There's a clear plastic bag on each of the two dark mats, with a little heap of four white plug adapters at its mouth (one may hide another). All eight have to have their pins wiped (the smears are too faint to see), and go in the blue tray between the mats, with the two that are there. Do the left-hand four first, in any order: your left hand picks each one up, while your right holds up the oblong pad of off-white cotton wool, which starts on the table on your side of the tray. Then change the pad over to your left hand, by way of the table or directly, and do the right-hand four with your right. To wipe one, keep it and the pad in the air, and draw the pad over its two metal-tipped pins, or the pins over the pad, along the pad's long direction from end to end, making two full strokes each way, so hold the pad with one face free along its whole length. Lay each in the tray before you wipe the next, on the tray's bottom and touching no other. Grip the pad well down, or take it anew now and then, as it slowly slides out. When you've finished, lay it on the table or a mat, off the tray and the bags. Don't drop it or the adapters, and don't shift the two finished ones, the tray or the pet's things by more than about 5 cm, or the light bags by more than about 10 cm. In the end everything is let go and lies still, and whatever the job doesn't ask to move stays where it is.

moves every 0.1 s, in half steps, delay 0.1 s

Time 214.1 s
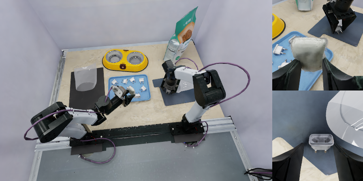C561 R551722369510597523591500460054 L490688350573502568568500427034

R500500500500500500460
R500500500500500500460
R500500500500500500467
R500500500500500500467
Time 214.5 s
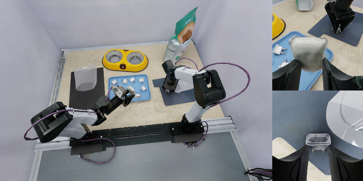C561 R551722369510597523591500459033 L490688350573502568568500427034

R500500500500500500467
R500472504510500503490
R497444510522500506490
R497422512529500511490
R495410516535500511490
R472412503501508508490
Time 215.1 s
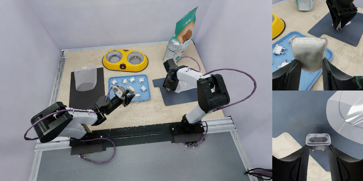C561 R551715370507594533591507460033 L490688350573502568568500427034

R449420485465514505490
R410416474455522512490
R381410461464528523490
R370410432469532529490
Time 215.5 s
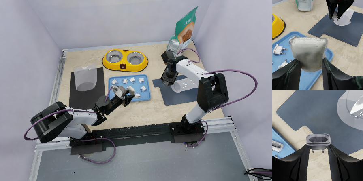C561 R544702374506596528588508453033 L490688350573502568568500427034

R368408426471538532490
R365406438471540534490
R363406441471542534490
R365408440471542532490
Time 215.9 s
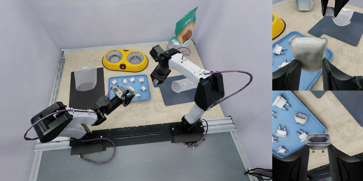C561 R524689367496598520578515440033 L490688350573502568568500427034

R365408438471540530490
R378430431472526524490
R390452428474512516490
R428476435479502508490
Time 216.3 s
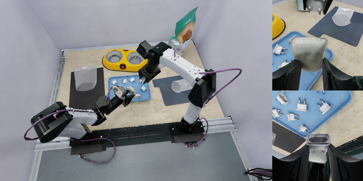C561 R504677362486598514567520428033 L490688350573502568568500427034

R452486450484498505490
R477486468488498505490
R486482479491500505490
R487482483493498505490
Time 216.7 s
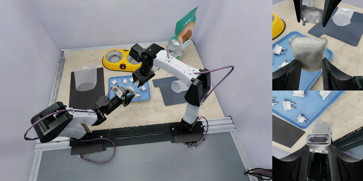C561 R498677356485598509567517427033 L490688350573502568568500427034

R487482483493498505490
R487482485493498505490
R487482485493498505490
R489486487495498506490
